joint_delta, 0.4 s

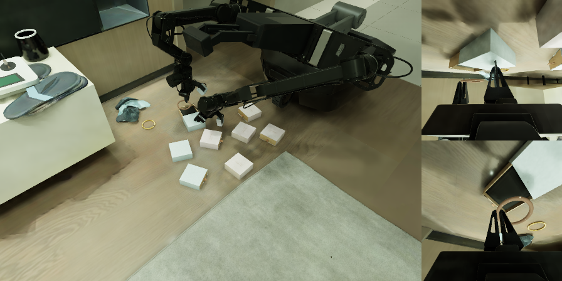R joints 7 98 -38 -43 -13 -114, 226 -313 80, -2 -10 -99, 89 45 -6, 7. L joints -52 157 -133 -30 18 -124, 268 -190 51, 33 -55 -77, 85 53 -1, 0. Camera 862 617 948, -45 -52 -73, -76 65 0

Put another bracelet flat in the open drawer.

R510546500469496496493
